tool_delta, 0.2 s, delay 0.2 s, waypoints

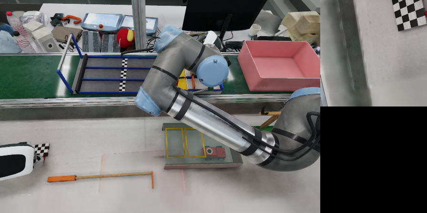R 241 544 561, 34 94 3, -6 -1 100, 39, tips -20 111 196, -18 165 197, -17 126 121, -38 126 106, -58 118 91. L -484 737 191, -21 93 30, 97 15 22, 27, tips 8 114 193, 5 156 194, 8 123 121, 30 123 107, 51 116 93. Camera 823, 4 85 52, 100 -5 0

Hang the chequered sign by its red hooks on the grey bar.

R499500498500501500511t500501499i500500500 L499501503500500500498t500499500i500500500
